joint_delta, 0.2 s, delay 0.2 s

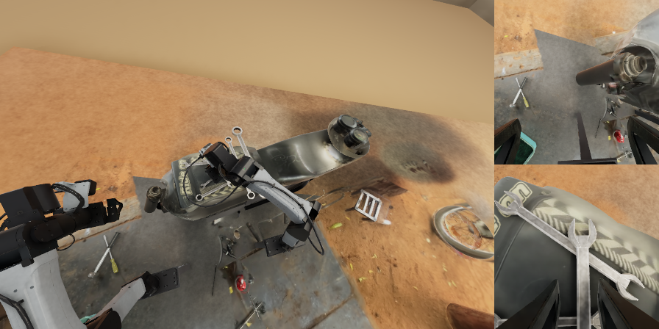R joints 42 104 111 -61 9 6, 363 -25 28, 54 27 -80, 52 -85 7, 37. L joints 12 76 98 -85 7 12, 270 349 59, 46 -2 -89, -2 -100 1, 98. Camera 58 -3 643, 41 -23 -88, -26 -96 13

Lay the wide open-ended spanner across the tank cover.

R494482436541499498501
